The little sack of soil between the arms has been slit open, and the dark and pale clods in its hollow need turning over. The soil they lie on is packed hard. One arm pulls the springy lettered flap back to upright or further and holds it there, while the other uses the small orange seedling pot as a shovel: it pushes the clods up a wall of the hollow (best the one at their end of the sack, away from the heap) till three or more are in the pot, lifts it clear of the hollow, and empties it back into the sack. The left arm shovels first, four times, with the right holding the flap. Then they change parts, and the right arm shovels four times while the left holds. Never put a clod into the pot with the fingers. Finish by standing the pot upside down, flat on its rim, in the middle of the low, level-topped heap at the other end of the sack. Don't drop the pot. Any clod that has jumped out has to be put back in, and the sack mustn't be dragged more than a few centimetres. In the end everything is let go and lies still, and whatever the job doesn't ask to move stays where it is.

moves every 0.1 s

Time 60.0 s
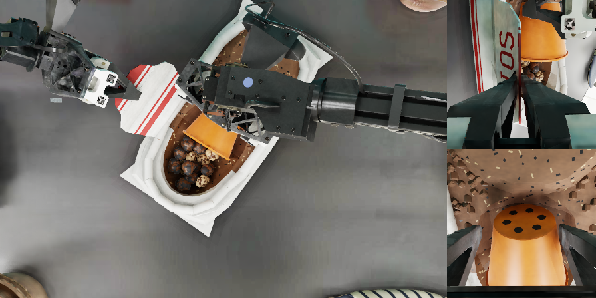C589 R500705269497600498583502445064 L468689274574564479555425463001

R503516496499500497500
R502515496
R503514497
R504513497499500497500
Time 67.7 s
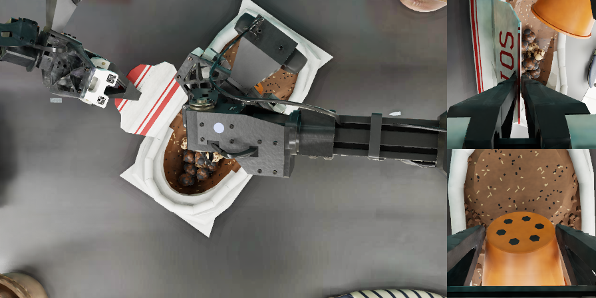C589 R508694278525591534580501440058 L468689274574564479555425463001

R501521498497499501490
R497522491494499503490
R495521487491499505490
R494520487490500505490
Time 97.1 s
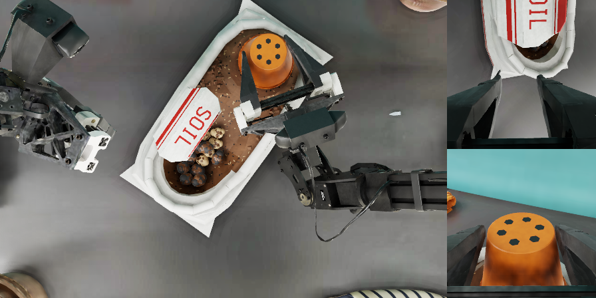C589 R514690291467506594594500533057 L462663261547588498575459448028

R496499497499500502508
R496499497499500502507
R497499498
hold
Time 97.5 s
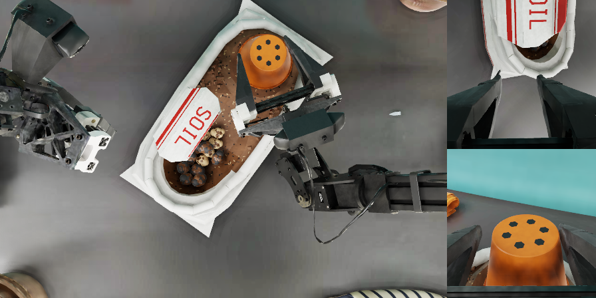C589 R514689291467506594594502533064 L462663261547588498575459448028

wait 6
R500494500
R500488500
R501478496
R503470493
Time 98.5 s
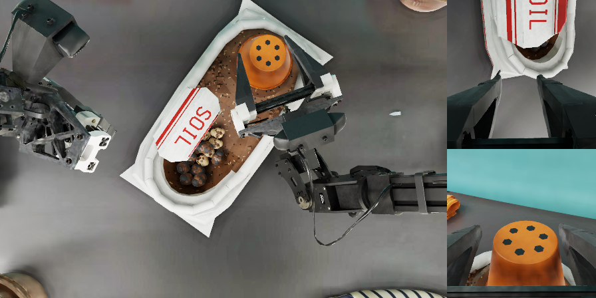C589 R514686290467507594594502533064 L462663261547588498575459448028

R507466479
R513465468
R516466460
R517467459
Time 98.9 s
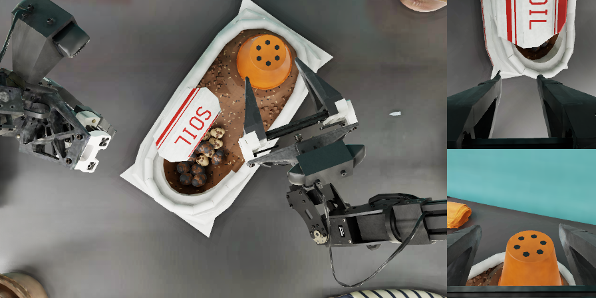C589 R517675279466507594594503534064 L462663261547588498575459448028

R513479475
R508489490
R505495501
R504497504
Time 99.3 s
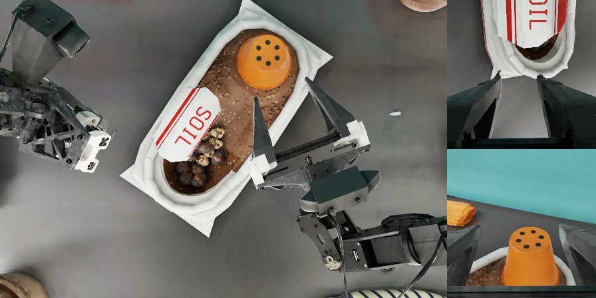C589 R519672273466507594594503534064 L462663261547588498575459448028

R503497503
R503497503
R503498503
R502499502
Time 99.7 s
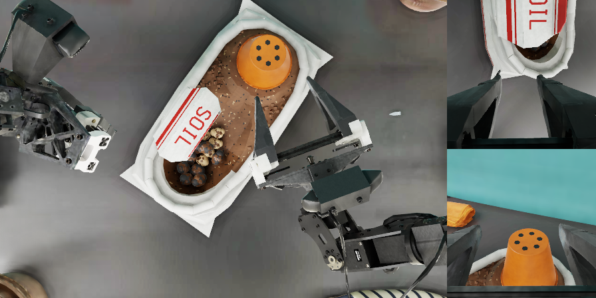C589 R519671273466507594594503534064 L462663261547588498575459448028

R502500502
R501500502
hold
hold
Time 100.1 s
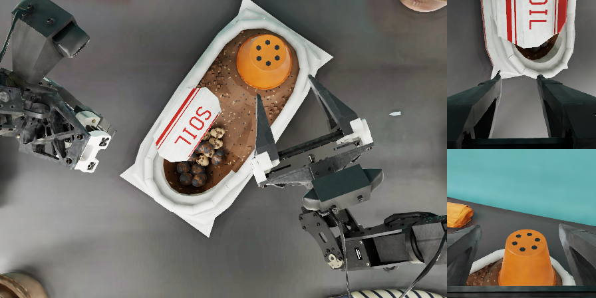C589 R519671274466507594594503534064 L462663261547588498575459448028

hold
hold
hold
hold
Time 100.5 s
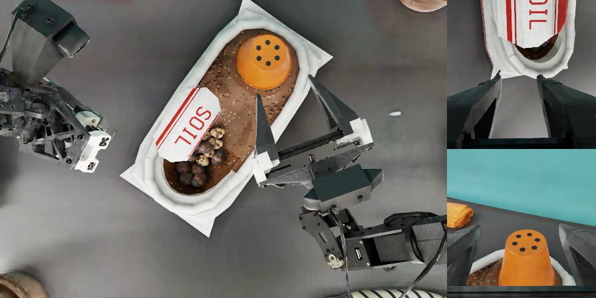C589 R519671274466507594594503534064 L462663261547588498575459448028

hold
hold
hold
hold
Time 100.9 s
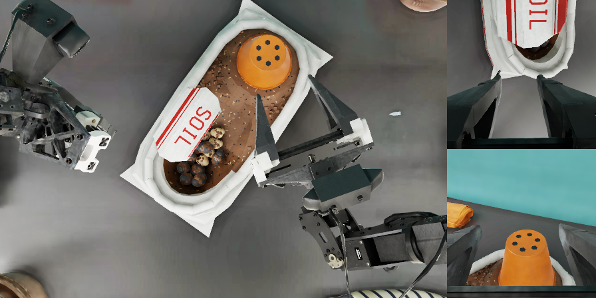C589 R519671274466506594594503534064 L462663261547588498575459448028

hold
hold
hold
hold
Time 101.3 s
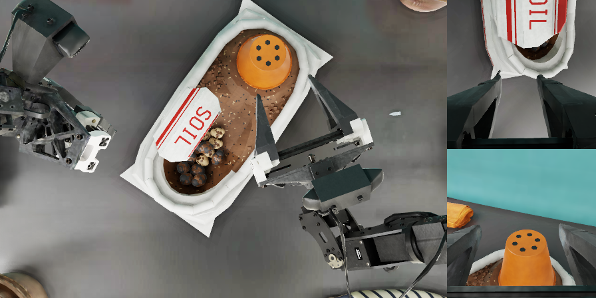C589 R519671274466506594594503534064 L462663261547588498575459448028

done
